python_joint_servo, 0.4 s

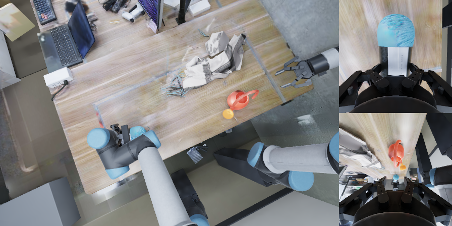R joints -236 -83 101 -63 -58 27, 411 -388 246, 9 80 -59, -99 11 -1, 53. L joints -176 -75 115 -130 -90 107, 502 421 78, 0 0 -100, -97 22 0, 85. Camera 377 198 963, 16 -8 -98, -43 -90 0
right.servo_j([-4.117, -1.445, 1.768, -1.098, -1.019, 0.463])
right.gripper.move(0.053)
left.servo_j([-3.063, -1.303, 2.003, -2.272, -1.571, 1.869])
left.gripper.move(0.085)

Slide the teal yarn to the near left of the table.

left.servo_j([-3.099, -1.327, 2.040, -2.281, -1.571, 1.833])
